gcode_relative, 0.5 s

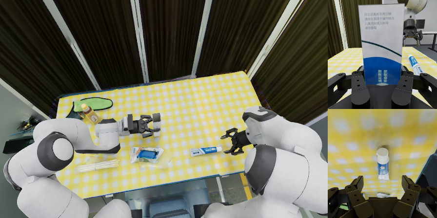R 350 -333 97, 0 63 -78, -100 0 0, 70. L 488 33 125, 7 -99 -9, -100 -7 -1, 51. Camera 64 15 1110, 47 -3 -88, -7 -100 -1

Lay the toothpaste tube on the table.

T1 G91 G1 X-0.6 Y-4.6 Z19.4 A0.0 B0.0 C0.0 S70.5
T2 G91 G1 X0.3 Y0.3 Z-3.2 A0.1 B-0.1 C0.2 S84.9
